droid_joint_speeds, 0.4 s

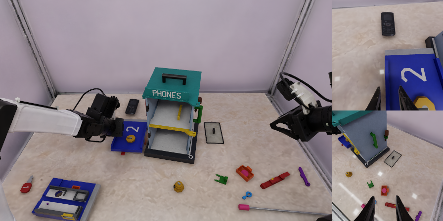R joints 15 49 60 -54 -15 -14, 236 -296 268, 61 42 -67, 57 -82 1, 31. L joints -31 104 59 -1 -15 -19, 420 196 81, 70 -12 -70, -13 -99 4, 28. Camera -174 19 664, 76 -2 -65, -2 -100 0

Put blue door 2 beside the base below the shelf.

[0.00, 0.00, 0.00, 0.00, 0.00, 0.00, 0.65, 0.02, 0.04, 0.02, 0.03, 0.01, 0.01, 0.70]
